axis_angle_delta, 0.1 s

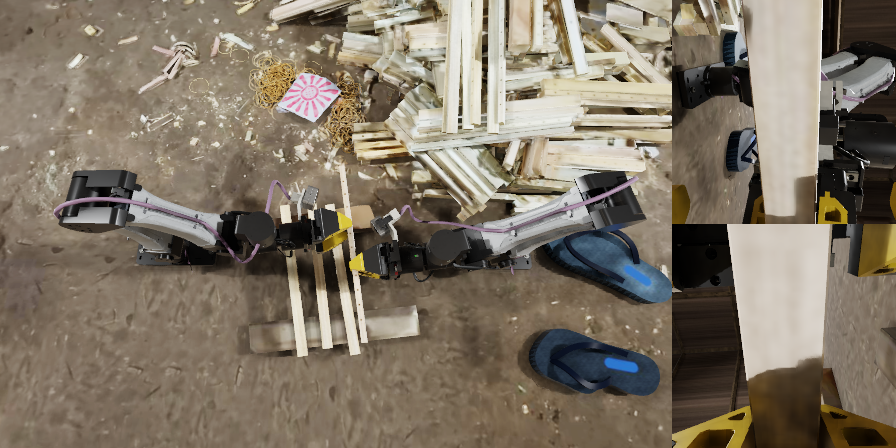R -68 -44 214, -12 99 -9, 1 -9 -100, 23. L 7 -20 214, 15 -99 -6, 1 -6 100, 92. Camera -221 -3 1031, 28 0 -96, 1 -100 0

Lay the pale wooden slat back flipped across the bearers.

right position: -0.4 0.3 1.5; rotation: 0.97 0.09 0.24 4.1; gripper: 1.2
left position: -0.1 -0.6 0.7; rotation: -0.94 0.19 -0.27 1.5; gripper: 9.2
